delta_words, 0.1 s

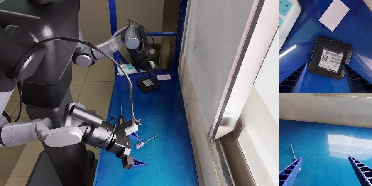R 13 673 463, 81 58 11, 14 -1 -99, 103. L 37 725 1015, 30 94 18, 71 -10 -70, 81. Camera 786, 0 65 76, 100 0 0

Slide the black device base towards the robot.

L right 27 down 7 away 24 tipnear 3 ccw 11 tipleft 6 close 1
